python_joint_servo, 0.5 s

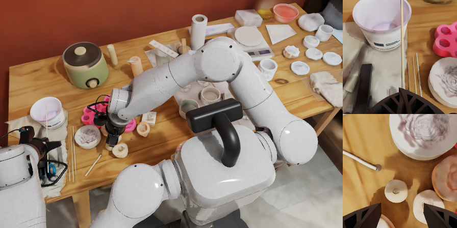R joints -143 113 144 -83 148 33 -7, 311 260 93, 15 35 -92, 94 -34 2, 40. L joints 162 -37 -173 -122 -71 58 -20, 326 477 169, 68 -6 -73, -9 -100 0, 1. Camera -187 190 931, 52 -18 -83, -33 -94 0
right.servo_j([-2.490, 1.972, 2.522, -1.455, 2.591, 0.568, -0.129])
right.gripper.move(0.040)
left.servo_j([2.821, -0.649, -3.027, -2.122, -1.234, 1.008, -0.341])
left.gripper.move(0.001)

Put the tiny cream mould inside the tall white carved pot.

right.servo_j([-2.552, 1.980, 2.531, -1.423, 2.570, 0.570, -0.154])
right.gripper.move(0.041)
left.servo_j([2.816, -0.650, -3.025, -2.120, -1.231, 1.009, -0.344])
left.gripper.move(0.000)
